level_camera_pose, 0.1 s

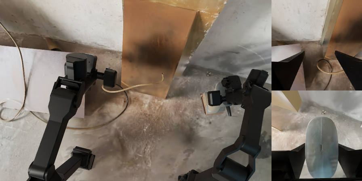R 391 779 265, -5 94 35, 99 2 11, 58. L -148 628 335, 19 63 75, 97 -1 -23, 86. Camera 912, 0 94 35, 100 0 0
R598695316495594535599502511058 L463657334519563575597499477086

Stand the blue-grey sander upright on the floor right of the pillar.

R598696317495594535599501511018
